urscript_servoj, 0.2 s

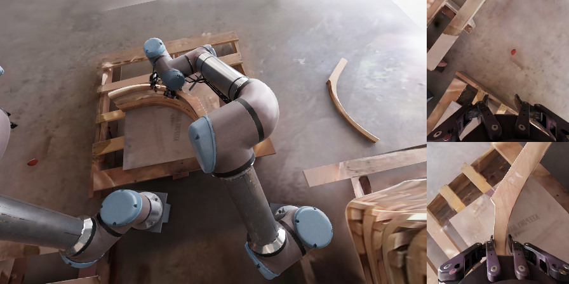R joints 126 -44 64 -112 -96 331, 570 242 284, 9 -5 -99, -90 41 -11, 36. L joints 141 -71 86 -108 -91 -266, 292 881 425, 5 3 -100, 66 75 6, 67. Camera -15 -36 1079, 38 8 -92, 10 -99 -5
servoj([2.2013, -0.7722, 1.1229, -1.9572, -1.6741, 5.7811]) # right
rq_move(151) # right
servoj([2.4692, -1.2361, 1.4998, -1.8928, -1.5832, -4.6447]) # left
rq_move(61) # left

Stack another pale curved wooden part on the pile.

servoj([2.2016, -0.7681, 1.1264, -1.9638, -1.6740, 5.7816]) # right
rq_move(254) # right
rq_move(62) # left
